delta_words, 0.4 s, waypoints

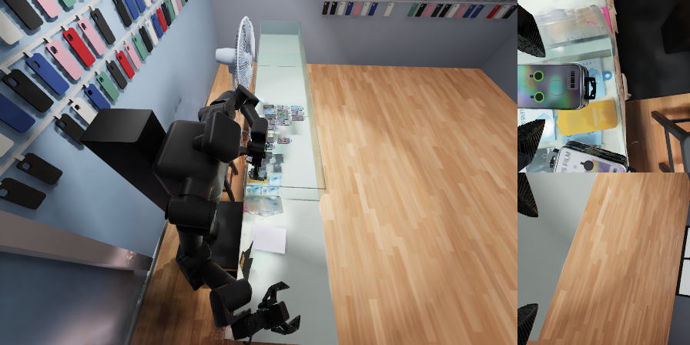R 148 888 -30, 76 60 25, 33 -2 -94, 91. L -3 995 625, 1 100 0, 19 -1 98, 72. Camera 1208, 0 85 53, 100 0 0

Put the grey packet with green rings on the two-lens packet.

R right 0 tipaway 0 close 73 L left 2 near 2 tipaway 0 close 25
